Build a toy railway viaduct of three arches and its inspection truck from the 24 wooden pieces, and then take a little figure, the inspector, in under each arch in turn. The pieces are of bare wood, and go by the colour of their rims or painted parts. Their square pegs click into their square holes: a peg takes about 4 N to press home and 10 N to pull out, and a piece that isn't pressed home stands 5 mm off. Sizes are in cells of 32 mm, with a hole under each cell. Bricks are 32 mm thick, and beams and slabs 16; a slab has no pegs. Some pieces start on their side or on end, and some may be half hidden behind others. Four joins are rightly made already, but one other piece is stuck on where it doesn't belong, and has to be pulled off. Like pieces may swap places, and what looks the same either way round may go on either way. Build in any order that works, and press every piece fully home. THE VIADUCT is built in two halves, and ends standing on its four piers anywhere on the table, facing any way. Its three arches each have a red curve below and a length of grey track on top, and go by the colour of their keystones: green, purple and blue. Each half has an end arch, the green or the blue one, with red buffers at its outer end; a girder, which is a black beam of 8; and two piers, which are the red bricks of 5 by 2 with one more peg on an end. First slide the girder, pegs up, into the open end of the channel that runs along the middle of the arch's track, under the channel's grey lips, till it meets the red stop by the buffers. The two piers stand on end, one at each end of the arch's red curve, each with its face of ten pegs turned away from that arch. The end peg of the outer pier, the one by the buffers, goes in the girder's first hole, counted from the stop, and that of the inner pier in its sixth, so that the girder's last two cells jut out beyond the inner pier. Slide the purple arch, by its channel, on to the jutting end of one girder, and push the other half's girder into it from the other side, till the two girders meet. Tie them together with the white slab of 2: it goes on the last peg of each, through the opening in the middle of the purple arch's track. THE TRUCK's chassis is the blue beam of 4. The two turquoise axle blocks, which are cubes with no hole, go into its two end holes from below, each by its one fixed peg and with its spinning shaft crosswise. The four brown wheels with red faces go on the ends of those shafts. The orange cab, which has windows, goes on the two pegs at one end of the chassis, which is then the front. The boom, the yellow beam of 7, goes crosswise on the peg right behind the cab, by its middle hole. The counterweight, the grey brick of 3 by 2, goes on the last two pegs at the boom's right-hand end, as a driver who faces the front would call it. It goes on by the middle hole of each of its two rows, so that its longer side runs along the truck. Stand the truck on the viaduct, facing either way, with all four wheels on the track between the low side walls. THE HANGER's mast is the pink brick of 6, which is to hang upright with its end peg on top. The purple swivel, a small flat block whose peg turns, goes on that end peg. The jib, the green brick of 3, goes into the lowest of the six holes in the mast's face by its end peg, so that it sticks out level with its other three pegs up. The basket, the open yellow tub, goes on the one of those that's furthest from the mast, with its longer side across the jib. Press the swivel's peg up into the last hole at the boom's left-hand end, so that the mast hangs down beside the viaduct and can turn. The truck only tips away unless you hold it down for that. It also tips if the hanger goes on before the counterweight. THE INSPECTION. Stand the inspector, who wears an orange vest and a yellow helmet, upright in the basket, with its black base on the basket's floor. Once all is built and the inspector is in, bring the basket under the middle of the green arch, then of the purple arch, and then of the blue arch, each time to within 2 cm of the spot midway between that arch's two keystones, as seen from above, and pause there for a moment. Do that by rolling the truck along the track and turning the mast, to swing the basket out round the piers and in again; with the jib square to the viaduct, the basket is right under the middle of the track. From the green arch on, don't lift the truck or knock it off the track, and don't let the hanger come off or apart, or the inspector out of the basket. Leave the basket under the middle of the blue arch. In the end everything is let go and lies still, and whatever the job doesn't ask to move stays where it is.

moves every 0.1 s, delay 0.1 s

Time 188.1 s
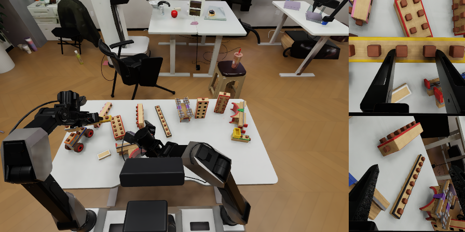C551 R463662360459537583538424553083 L405661371517579559597478502045

L471514492496507506490
L471515492497506506490
L470516492497509508490
L472515492496507507490
